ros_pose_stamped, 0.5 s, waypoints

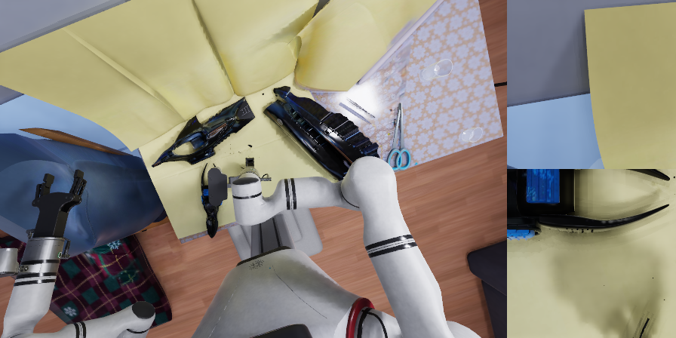R 254 -53 14, -1 0 -100, 94 -33 -1, 7. L 428 342 249, 80 -18 -57, -24 -97 -3, 63. Camera 368 -109 749, -16 6 -99, -37 -93 0
right_pose: {position: {x: 0.2542, y: -0.0533, z: 0.0141}, orientation: {x: -0.816, y: -0.577, z: 0.001, w: 0.003}}
right_gripper: {position: 0.0071}
left_pose: {position: {x: 0.4285, y: 0.3415, z: 0.2494}, orientation: {x: 0.879, y: -0.115, z: 0.461, w: 0.042}}
left_gripper: {position: 0.0628}

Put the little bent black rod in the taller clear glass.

right_pose: {position: {x: 0.2664, y: -0.1403, z: 0.0941}, orientation: {x: -0.777, y: -0.627, z: 0.027, w: -0.037}}
right_gripper: {position: 0.0045}
